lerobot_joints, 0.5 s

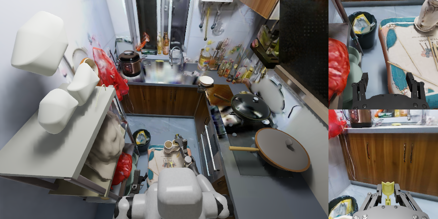R joints 13 14 -30 -65 20 -22 -6, 591 -116 239, 96 26 3, 26 -96 0, 23. L joints 60 12 -1 -128 -9 13 -2, 256 218 185, 80 -12 -58, -13 -99 2, 72. Camera -45 64 1351, 66 -4 -75, -2 -100 3
{"right_j1.pos": 12.7, "right_j2.pos": 14.5, "right_j3.pos": -30.3, "right_j4.pos": -65.3, "right_j5.pos": 20.0, "right_j6.pos": -21.7, "right_j7.pos": -5.8, "right_grip.pos": 32, "left_j1.pos": 59.9, "left_j2.pos": 12.0, "left_j3.pos": -1.1, "left_j4.pos": -128.1, "left_j5.pos": -8.6, "left_j6.pos": 12.7, "left_j7.pos": -1.7, "left_grip.pos": 100}

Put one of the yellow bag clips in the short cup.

{"right_j1.pos": 18.5, "right_j2.pos": 8.2, "right_j3.pos": -31.2, "right_j4.pos": -40.7, "right_j5.pos": 20.0, "right_j6.pos": -36.9, "right_j7.pos": -0.9, "right_grip.pos": 0, "left_j1.pos": 59.9, "left_j2.pos": 12.0, "left_j3.pos": -1.1, "left_j4.pos": -128.1, "left_j5.pos": -8.6, "left_j6.pos": 12.7, "left_j7.pos": -1.7, "left_grip.pos": 100}
